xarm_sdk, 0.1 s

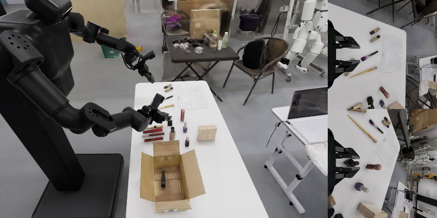R 522 60 83, 64 53 -55, 64 -77 0, 24. L 418 342 171, 57 5 -82, 8 -100 0, 34. Camera 492 -793 860, 0 77 -64, 100 -1 0
right.set_servo_cartesian([521.6, 60.1, 82.6, -179.8, -56.7, 39.5])
right.set_gripper_position(190)
left.set_servo_cartesian([418.1, 342.2, 170.6, 179.9, -34.9, 4.9])
left.set_gripper_position(269)

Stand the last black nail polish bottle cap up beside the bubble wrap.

right.set_servo_cartesian([512.2, 41.5, 108.2, -178.2, -56.2, 35.3])
right.set_gripper_position(206)
left.set_servo_cartesian([418.3, 342.1, 170.6, 179.8, -34.8, 5.0])
left.set_gripper_position(271)
